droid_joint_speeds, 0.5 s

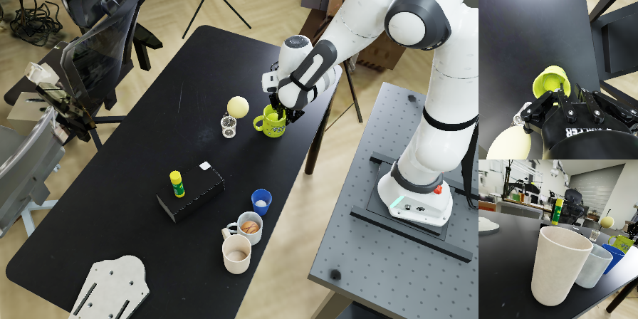R joints -4 16 -8 -145 11 161 -93, 441 -106 90, 0 0 -100, -95 31 0, 31. Camera 203 752 1156, 24 -50 -83, -90 -44 0

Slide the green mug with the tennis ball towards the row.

[0.00, 0.01, 0.00, 0.01, 0.00, 0.01, -0.01, 1.00]
